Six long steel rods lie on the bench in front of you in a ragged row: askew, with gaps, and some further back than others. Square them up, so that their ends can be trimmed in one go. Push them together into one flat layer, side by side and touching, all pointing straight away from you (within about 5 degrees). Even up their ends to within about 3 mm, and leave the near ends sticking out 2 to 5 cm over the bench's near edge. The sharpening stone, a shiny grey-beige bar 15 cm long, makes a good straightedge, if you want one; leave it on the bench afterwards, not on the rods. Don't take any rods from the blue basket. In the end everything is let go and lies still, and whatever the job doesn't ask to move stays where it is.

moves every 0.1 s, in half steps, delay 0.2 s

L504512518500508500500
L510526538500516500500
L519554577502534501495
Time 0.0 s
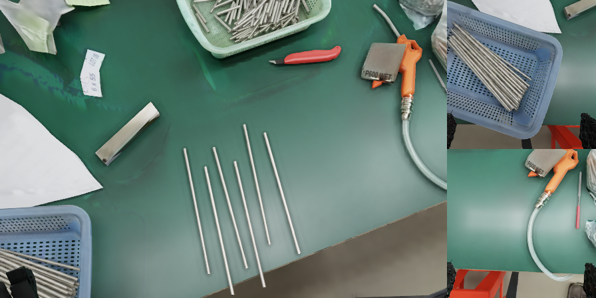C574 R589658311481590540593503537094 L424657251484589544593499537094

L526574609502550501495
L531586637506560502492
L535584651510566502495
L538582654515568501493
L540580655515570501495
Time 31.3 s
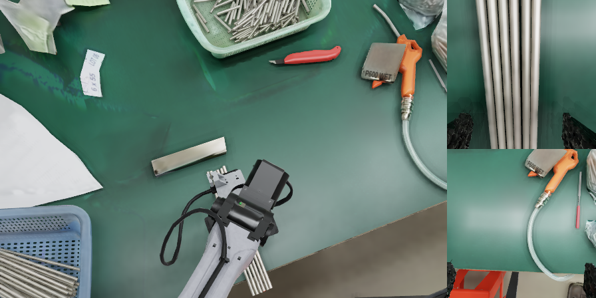C574 R589658311481590540593503537094 L505726281499599513594496534069

L484526498502496513500
L484526498502496513500
L486524497500496511500
L492516499501498509500
L496506501
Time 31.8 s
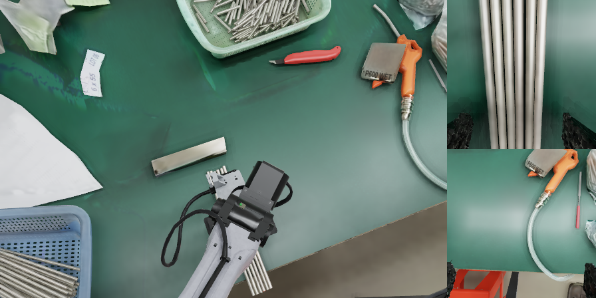C574 R589658311481590540593503537094 L504729281496599514594499535069

L496506501
L496506501
L496506501
L496506501
L496506499
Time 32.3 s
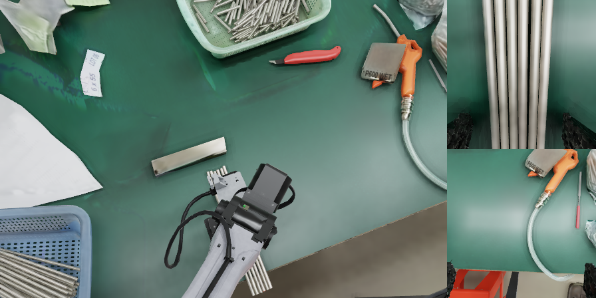C574 R589658311481590540593503537094 L504729281494599515594501535069

L498506499
L498506499
L498506499
L498506499
L498506499
L498506499
L498504499
L498506499500500500488
L498508499500500500488
L499508497498500499479
L500508494498500499486
L502508494496500499492
L501504492
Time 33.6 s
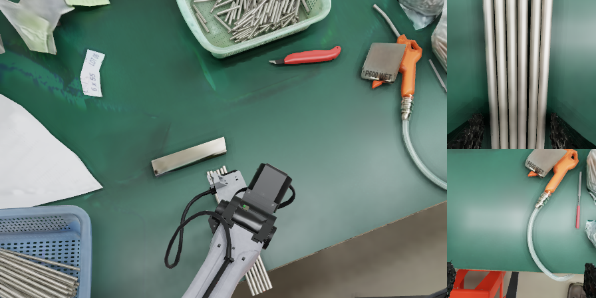C574 R589658311481590540593503537094 L504729282493598517594501535045

L499504491
L501504492
L501504492496500499491
L502504490496500499491
L502504490494500498495
L500504489
L500504489
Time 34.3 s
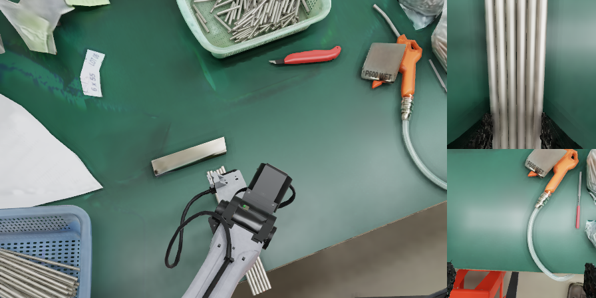C574 R589658311481590540593503537094 L504729282493598517594501535038

L502504490
L503504491
L503504492
L503504492
L503504492
L503504492
L501504492
L502504494
L503504492
L503504492
L503504492
L500504494
L500504494
L501504492
L503498492496502499508
L503494492496502499508
L501478492496500501512
L497460490495500502507
L496434488497500503513
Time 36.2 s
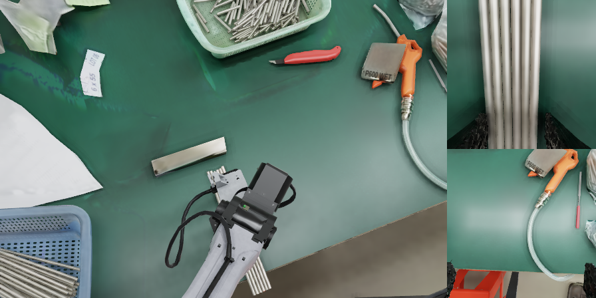C574 R589658311481590540593503537094 L505729283495598517594499535047

L497408490499500502509
L505380491504500499513
L513356488509500499509
L518340475511500498514
L516358478514500497509
